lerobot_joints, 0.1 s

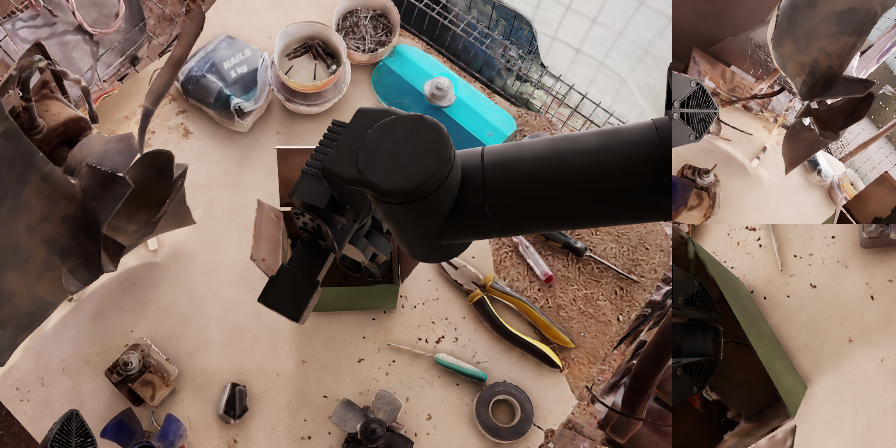R joints -83 -18 107 -93 5 28 75, 418 -9 47, -2 -12 -99, 64 77 -10, 36. L joints 79 34 10 -147 -18 9 27, 259 299 167, 96 5 -26, -15 -71 -69, 0. Camera 168 54 831, 36 -6 -93, -16 -99 0
{"right_j1.pos": -82.6, "right_j2.pos": -18.4, "right_j3.pos": 107.0, "right_j4.pos": -93.5, "right_j5.pos": 5.4, "right_j6.pos": 28.3, "right_j7.pos": 74.7, "right_grip.pos": 33, "left_j1.pos": 78.6, "left_j2.pos": 33.9, "left_j3.pos": 10.2, "left_j4.pos": -147.3, "left_j5.pos": -18.2, "left_j6.pos": 9.5, "left_j7.pos": 27.1, "left_grip.pos": 0}

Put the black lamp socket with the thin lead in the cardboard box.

{"right_j1.pos": -81.9, "right_j2.pos": -18.2, "right_j3.pos": 107.4, "right_j4.pos": -92.5, "right_j5.pos": 5.6, "right_j6.pos": 27.9, "right_j7.pos": 74.0, "right_grip.pos": 19, "left_j1.pos": 78.6, "left_j2.pos": 33.9, "left_j3.pos": 10.2, "left_j4.pos": -147.3, "left_j5.pos": -18.2, "left_j6.pos": 9.5, "left_j7.pos": 27.1, "left_grip.pos": 0}
